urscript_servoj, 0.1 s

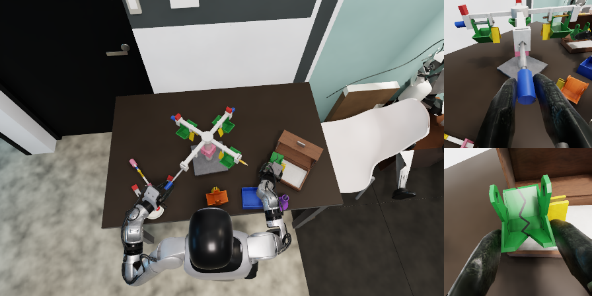R joints -13 -21 1 -8 47 38 -45, 357 -260 87, 78 -39 -50, -45 -89 -1, 52. L joints 21 50 35 -36 -45 35 -39, 253 182 193, 76 -59 -27, -61 -79 -1, 16. Camera -102 -7 1198, 45 -2 -89, -4 -100 1
servoj([-0.2275, -0.3694, 0.0156, -0.1397, 0.8123, 0.6665, -0.7801]) # right
rq_move(70) # right
servoj([0.3676, 0.8716, 0.6040, -0.6369, -0.7856, 0.6024, -0.6873]) # left
rq_move(198) # left

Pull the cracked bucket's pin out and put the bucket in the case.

servoj([-0.2815, -0.3348, 0.0026, 0.0784, 0.7342, 0.5361, -0.7571]) # right
rq_move(214) # right
rq_move(255) # left
